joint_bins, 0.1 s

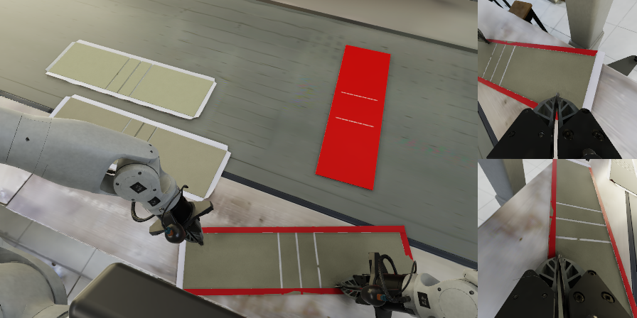R joints -150 22 100 -107 17 -26 25, 262 -218 13, -4 61 -79, 90 37 24, 0. L joints -19 -29 58 -125 -6 -8 -33, 229 114 43, -13 -46 -88, -63 72 -29, 0. Camera 91 -41 771, 45 19 -87, 38 -93 0

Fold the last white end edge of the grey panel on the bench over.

128 128 128 128 128 128 128 0 121 133 137 124 141 120 125 0
